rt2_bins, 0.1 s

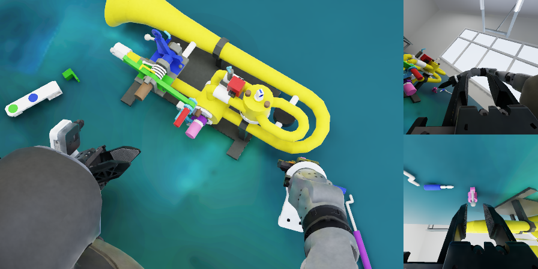R 334 -230 49, 49 10 -87, -16 99 2, 27. L 192 27 200, 42 -75 52, -79 -1 61, 32. Camera 6 -175 949, 33 14 -93, 40 -92 0

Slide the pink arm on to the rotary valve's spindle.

0 129 128 125 128 128 128 175 128 128 128 128 128 128 157
